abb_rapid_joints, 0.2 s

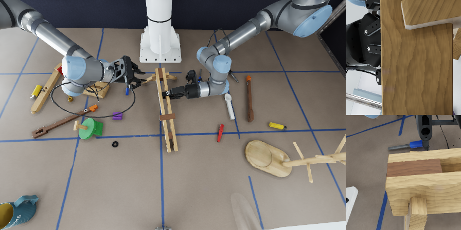R joints 35 -61 78 -15 146 14, 331 -86 122, -39 67 -64, 90 12 -42, 34. L joints -25 -121 -80 -25 99 -123, 428 13 102, 15 -99 1, -28 -5 -96, 45. Camera 807 5 703, -41 7 -91, 6 100 5
T_ROB_R: MoveAbsJ [34.7,-61.0,77.6,-14.9,145.9,13.7], vmax, fine, tool0;
T_ROB_R: g_MoveTo 33.9;
T_ROB_L: MoveAbsJ [-25.2,-121.1,-80.2,-25.3,98.7,-123.2], vmax, fine, tool0;
T_ROB_L: g_MoveTo 45.2;

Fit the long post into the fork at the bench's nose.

T_ROB_R: MoveAbsJ [35.9,-61.7,78.7,-15.4,147.0,13.8], vmax, fine, tool0;
T_ROB_R: g_MoveTo 34.1;
T_ROB_L: g_MoveTo 4.9;
